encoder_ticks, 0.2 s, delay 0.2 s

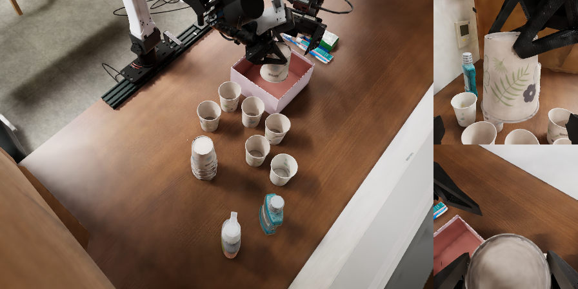R joints 3 88 81 -36 -30 -24, 421 -146 293, 59 53 -61, 66 -75 -1, 54. L joints -23 111 62 47 53 1, 406 -70 249, 25 -97 -2, -97 -25 3, 92. Camera 665 -661 871, -30 35 -89, 76 65 0
2081,3050,2970,1640,1707,1771,54,1786,3311,2756,2580,2649,2056,92

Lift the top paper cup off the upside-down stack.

2162,3038,2962,1669,1743,1815,48,1786,3311,2756,2580,2649,2056,92
